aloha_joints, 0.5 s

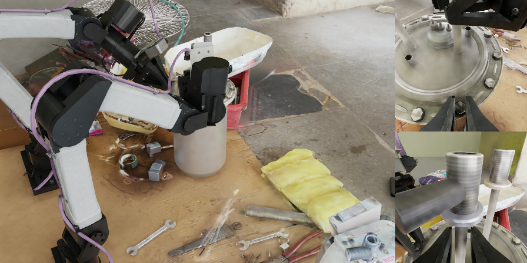R joints 11 87 53 28 -64 -8, 358 29 298, 27 96 -5, 96 -27 4, 17. L joints 0 64 54 -33 40 32, 304 84 250, 56 -63 -54, -75 -66 0, 10. Camera -86 -905 859, 35 74 -58, 90 -44 0
[0.008, 1.123, 0.934, -0.583, 0.690, 0.551, 0.11, 0.183, 1.527, 0.929, 0.485, -1.115, -0.144, 0.19]

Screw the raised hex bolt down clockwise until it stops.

[0.120, 1.445, 1.257, -1.099, 1.027, 1.265, 0.00, 0.188, 1.534, 0.930, 0.497, -1.135, -0.148, 0.00]
